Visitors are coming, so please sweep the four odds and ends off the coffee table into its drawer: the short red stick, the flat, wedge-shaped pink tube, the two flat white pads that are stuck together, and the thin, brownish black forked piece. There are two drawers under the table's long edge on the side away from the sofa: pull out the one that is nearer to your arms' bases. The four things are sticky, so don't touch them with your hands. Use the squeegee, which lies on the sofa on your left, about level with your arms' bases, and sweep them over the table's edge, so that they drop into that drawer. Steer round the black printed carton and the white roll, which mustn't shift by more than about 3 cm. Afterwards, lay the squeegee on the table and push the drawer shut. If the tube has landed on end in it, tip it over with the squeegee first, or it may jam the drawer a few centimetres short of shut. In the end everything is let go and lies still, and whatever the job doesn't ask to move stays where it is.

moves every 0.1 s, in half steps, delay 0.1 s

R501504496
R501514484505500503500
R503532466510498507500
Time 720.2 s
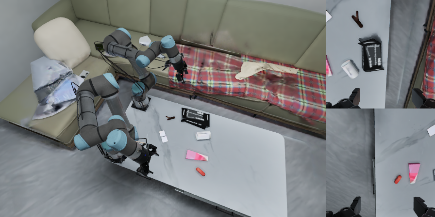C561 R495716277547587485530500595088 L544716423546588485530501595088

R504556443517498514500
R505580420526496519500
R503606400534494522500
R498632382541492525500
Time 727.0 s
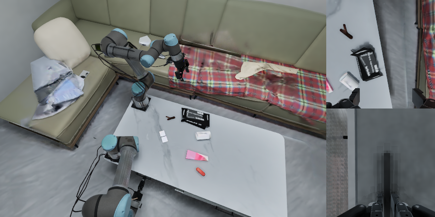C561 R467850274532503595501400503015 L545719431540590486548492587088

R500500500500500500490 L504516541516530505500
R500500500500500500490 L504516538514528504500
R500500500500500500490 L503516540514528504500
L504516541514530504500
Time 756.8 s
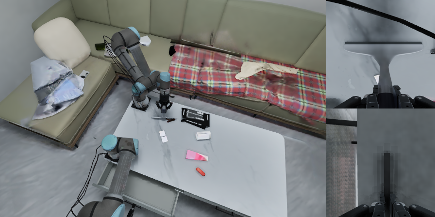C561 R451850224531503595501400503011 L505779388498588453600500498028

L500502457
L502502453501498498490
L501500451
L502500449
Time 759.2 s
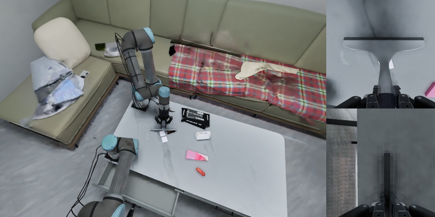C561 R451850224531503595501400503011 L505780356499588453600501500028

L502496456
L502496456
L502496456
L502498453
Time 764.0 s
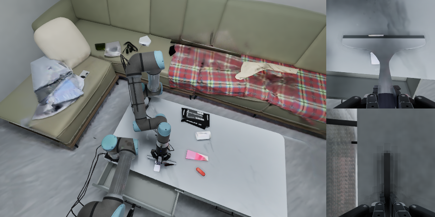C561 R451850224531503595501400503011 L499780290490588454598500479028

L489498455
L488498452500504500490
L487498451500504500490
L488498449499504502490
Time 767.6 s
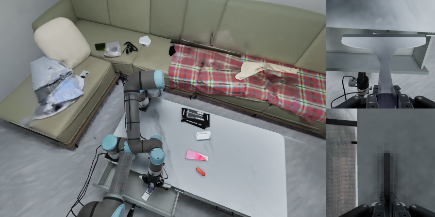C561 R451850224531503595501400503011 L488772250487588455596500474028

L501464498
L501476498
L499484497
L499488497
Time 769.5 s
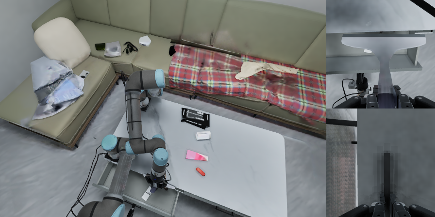C561 R451850224531503595501400503011 L494767250488590458593496465028

L612514515515544481490
L622514522516550482490
L630514527516554482490
L636514536517558485490
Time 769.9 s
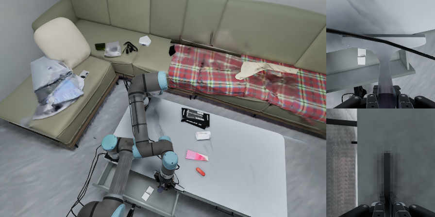C561 R451850224531503595501400503011 L507769252488593465585491448028

L639514543516560487490
L641514551517562489490
L641512558515562491490
L639510565516564494490
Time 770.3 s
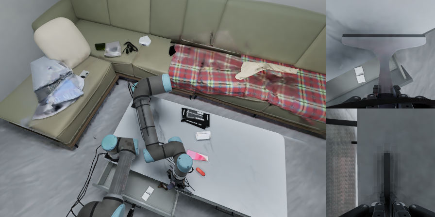C561 R451850224531503595501400503011 L524770256487596475569491428028

L635510571514564497490
L632508576513562499490
L625506579511560502490
L615506580509558504490
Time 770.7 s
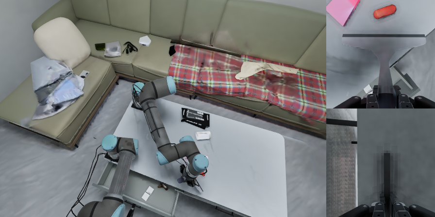C561 R451850224531503595501400503011 L541771265484597485547494412028

L605504580507554507490
L595504578507552507490
L583502573506546509490
L572502566505540508490
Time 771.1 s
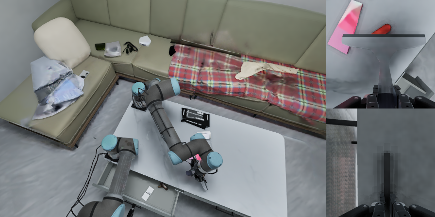C561 R451850224531503595501400503011 L554771274479597492525498403028

L560502558502534508490
L546502547503526507490
L533502533501520506490
L521502523502512504490
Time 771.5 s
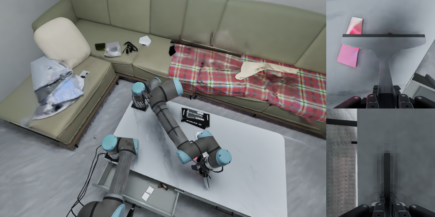C561 R451850224531503595501400503011 L561771281475597497511500401028

L511504512501506503490
L506504506
L502504504
L502504501
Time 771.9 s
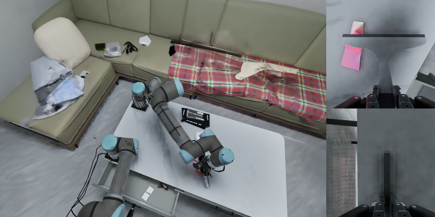C561 R451850224531503595501400503011 L563771283474597498507500400028

hold
hold
hold
hold
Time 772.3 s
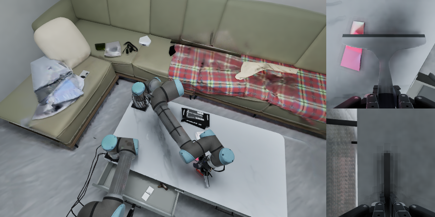C561 R451850224531503595501400503011 L564771283474596498507500400028

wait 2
L508502505501518498490
L518506512499534497490
L528510519499550497490
L534512522498560496490
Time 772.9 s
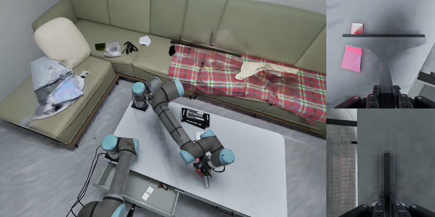C561 R451850224531503595501400503011 L564771284474597500501500400028

L540512523498566496490
L540514523498568496490
L541514525501570496490
L541514525501570496490
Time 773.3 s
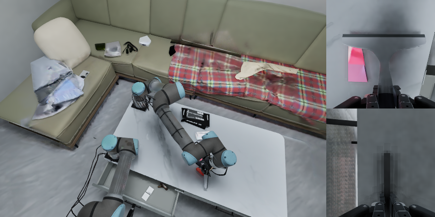C561 R451850224531503595501400503011 L569773286476597506475499403028

L540518523501568496490
L540520523499564497490
L531520518499552497490
L523526513502536501490
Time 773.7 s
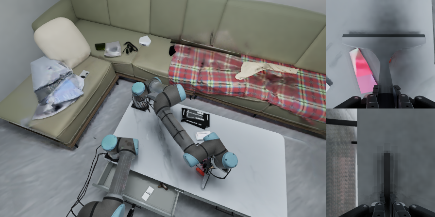C561 R451850224531503595501400503011 L573775289480597512449500414028

L517532506502522504490
L511540502504512505490
L509544501504506505490
L506542499504504505490
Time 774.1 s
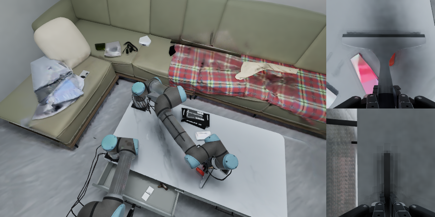C561 R451850224531503595501400503011 L576779290481597515439500421028

L494530506506502506490
L483516515506502509490
L474504521506500509490
L468498527508500510490
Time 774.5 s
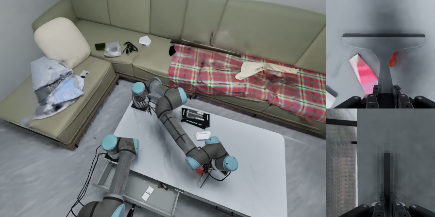C561 R451850224531503595501400503011 L575782291479596517438500421028

L463494531508500510490
L460486531508500510490
L460486531508500510490
L459486530508502510490
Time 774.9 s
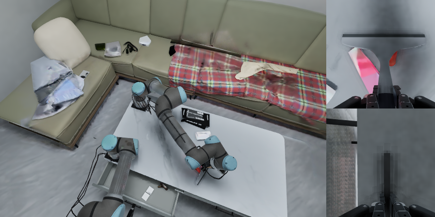C561 R451850224531503595501400503011 L571783294475595520438500421028

L465488525506502509490
L465488525508500510490
L464488526508498510490
L461486527508498513490
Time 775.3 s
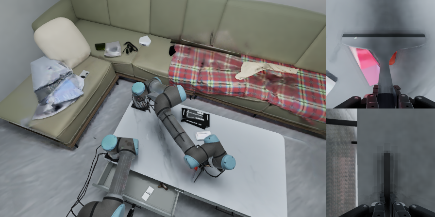C561 R451850224531503595501400503011 L567781297471593523438500421028

L458486528510496514490
L457486529510496514490
L457486529510496514490
L457486529510496514490
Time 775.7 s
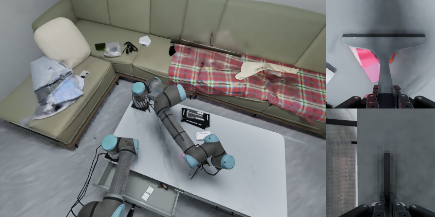C561 R451850224531503595501400503011 L563780301465590526439500420028

L461486527510496514490
L459486526510492514490
L458488525510488514490
L456488524510484514490
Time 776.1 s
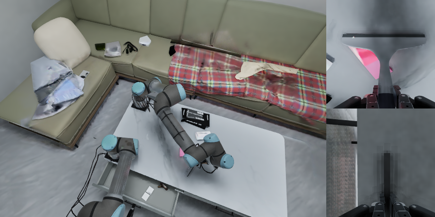C561 R451850224531503595501400503011 L558779304460587529441500419028

L456488524510482514490
L456488524509480515490
L456490524507480512490
L454492523505480508490
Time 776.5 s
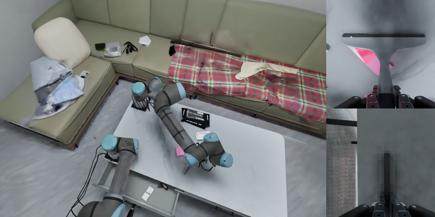C561 R451850224531503595501400503011 L553778307452583530447500415028

L454494523502480504490
L454494520501478503490
L454496520501478503490
L454496520501478503490
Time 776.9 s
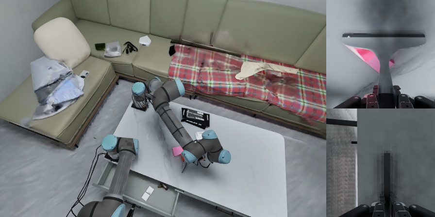C561 R451850224531503595501400503011 L547778309448581527455500411028

L459496519500482500490
L459496516500480500490
L457496515500478500490
L454496513500476500490
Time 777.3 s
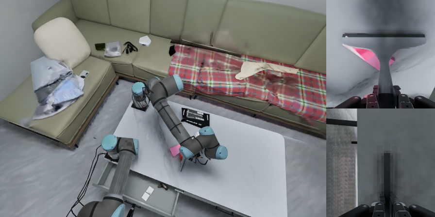C561 R451850224531503595501400503011 L542778311445581522463500407028

L452496512500474500490
L453496510500474500490
L450496508500472500490
L451498506500470500490
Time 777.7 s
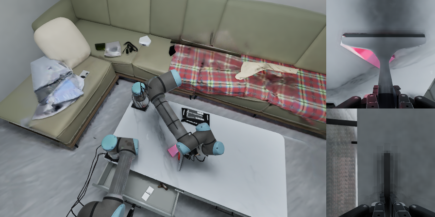C561 R451850224531503595501400503011 L537778313443581517473501404028

L449498505498470499490
L447498504498468499490
L456498502498474499490
L454496501500472500490
